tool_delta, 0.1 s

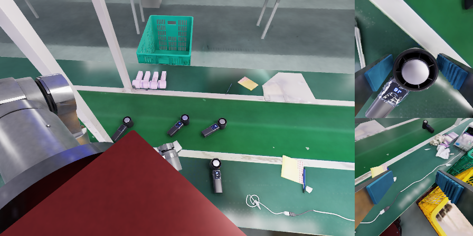R 654 648 31, 54 67 50, 70 -3 -71, 74. L -72 843 324, -10 97 23, 81 -5 58, 73. Base. Head 43 56. Camera 881, -1 82 57, 100 1 0

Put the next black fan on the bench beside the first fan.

R500500500 L503500495500500500501 E499500
